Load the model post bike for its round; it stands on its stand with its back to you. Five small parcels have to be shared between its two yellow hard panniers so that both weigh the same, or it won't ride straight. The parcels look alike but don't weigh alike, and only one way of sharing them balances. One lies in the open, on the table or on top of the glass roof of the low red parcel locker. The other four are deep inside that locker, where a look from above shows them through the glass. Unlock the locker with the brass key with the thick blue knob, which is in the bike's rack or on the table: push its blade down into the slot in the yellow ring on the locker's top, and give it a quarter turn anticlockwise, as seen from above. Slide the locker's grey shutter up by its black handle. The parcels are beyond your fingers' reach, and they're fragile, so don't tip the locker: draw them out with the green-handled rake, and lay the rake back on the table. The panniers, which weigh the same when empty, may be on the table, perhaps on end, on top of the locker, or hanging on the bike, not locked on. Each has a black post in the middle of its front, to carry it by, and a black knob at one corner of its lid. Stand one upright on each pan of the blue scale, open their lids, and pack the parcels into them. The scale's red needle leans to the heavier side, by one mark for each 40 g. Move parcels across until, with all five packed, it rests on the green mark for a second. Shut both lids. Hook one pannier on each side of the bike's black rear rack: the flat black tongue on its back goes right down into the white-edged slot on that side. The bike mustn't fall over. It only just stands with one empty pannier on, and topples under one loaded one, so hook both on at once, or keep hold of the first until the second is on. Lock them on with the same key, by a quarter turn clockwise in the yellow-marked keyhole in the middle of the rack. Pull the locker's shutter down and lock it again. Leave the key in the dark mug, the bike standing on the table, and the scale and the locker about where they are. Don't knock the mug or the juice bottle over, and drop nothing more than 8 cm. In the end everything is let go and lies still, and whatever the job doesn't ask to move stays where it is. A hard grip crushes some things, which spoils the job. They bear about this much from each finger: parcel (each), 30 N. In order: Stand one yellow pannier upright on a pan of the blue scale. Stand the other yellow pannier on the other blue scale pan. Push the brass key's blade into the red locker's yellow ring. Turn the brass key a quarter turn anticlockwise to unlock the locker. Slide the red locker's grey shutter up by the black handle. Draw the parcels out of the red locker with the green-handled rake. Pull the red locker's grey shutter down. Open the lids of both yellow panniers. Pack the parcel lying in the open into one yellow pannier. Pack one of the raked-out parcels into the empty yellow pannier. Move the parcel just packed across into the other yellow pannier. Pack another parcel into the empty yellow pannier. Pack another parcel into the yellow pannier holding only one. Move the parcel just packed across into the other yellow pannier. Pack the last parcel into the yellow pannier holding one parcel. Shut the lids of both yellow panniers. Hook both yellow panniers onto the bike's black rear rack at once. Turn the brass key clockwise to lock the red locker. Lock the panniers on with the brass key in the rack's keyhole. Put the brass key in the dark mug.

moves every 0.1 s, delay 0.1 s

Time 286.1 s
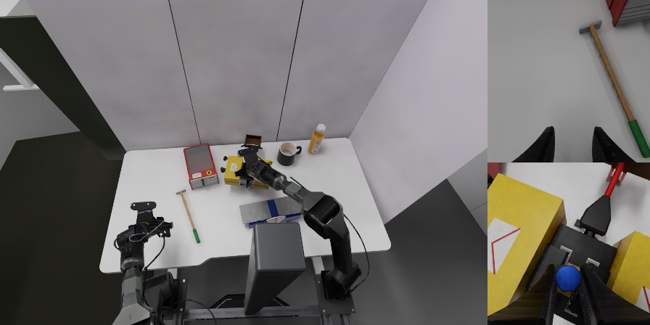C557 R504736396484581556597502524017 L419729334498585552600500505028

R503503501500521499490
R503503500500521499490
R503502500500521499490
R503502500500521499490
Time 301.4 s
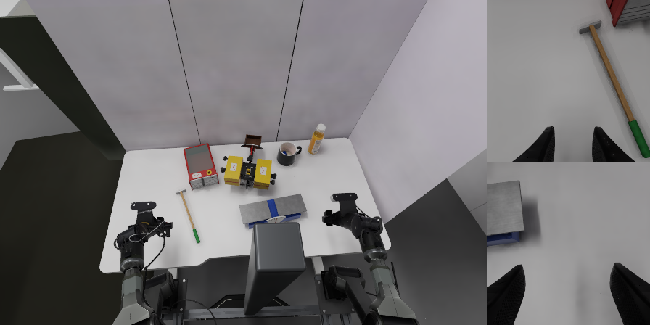C557 R584728340496586551600501506067 L419729334498585552600500505029

hold
hold
hold
hold
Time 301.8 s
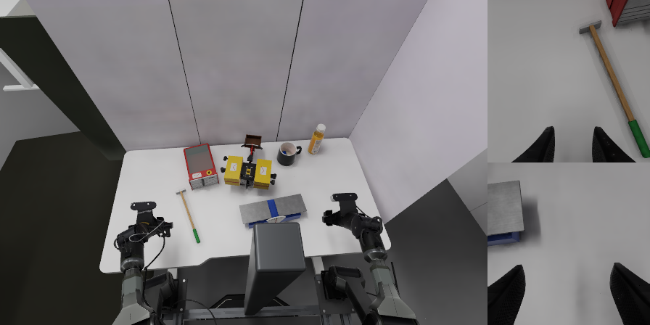C557 R584728340496586551600501506067 L419729334498585552600500505029

hold
hold
hold
hold
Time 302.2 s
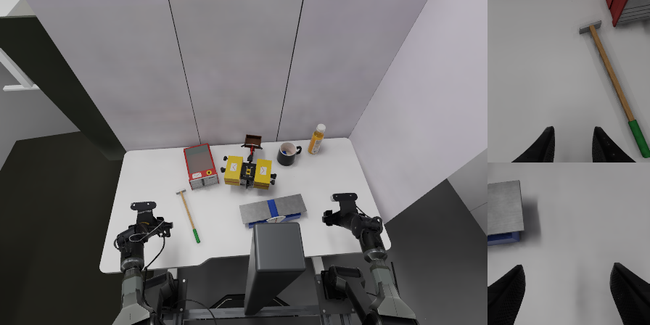C557 R584728340496586551600501506067 L419729334498585552600500505029

done
